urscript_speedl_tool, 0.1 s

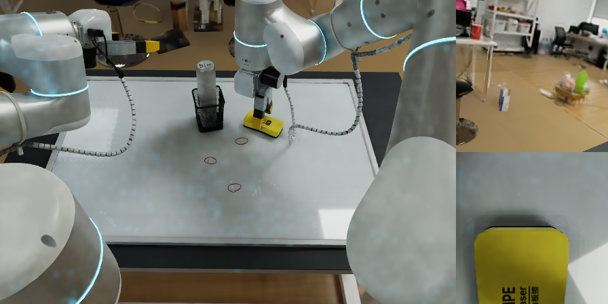R 102 801 779, 1 100 0, 46 0 89, 48. L -228 581 863, 61 33 72, 78 -15 -60, 134. Camera 833, 0 77 64, 100 0 0

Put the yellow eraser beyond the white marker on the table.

speedl(in_tool([0.008, 0.014, -0.101, -0.01, 0.02, 0.01]), a=5) # right
rq_move(245) # right
speedl(in_tool([0.000, 0.000, 0.000, 0.00, 0.00, 0.00]), a=5) # left
rq_move(0) # left
